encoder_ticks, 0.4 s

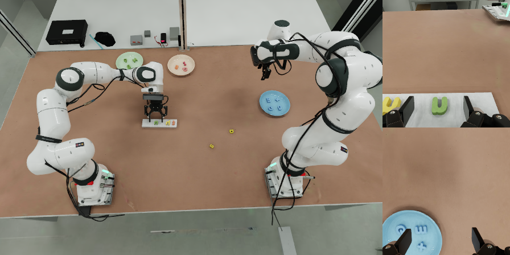R joints -25 10 32 -124 -7 132 -79, 548 -461 183, -1 0 -100, 100 3 -1, 89. L joints 16 75 -62 -93 28 87 127, 324 198 35, -82 6 -57, 8 100 0, 74. Camera -311 2 1197, 45 -2 -89, -4 -100 0
1762,2161,2417,639,1968,3550,1146,89,2232,2898,1348,992,2363,3043,3495,74

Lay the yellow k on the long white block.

1762,2161,2417,639,1968,3550,1146,89,2293,2858,1325,941,2360,3101,3451,89
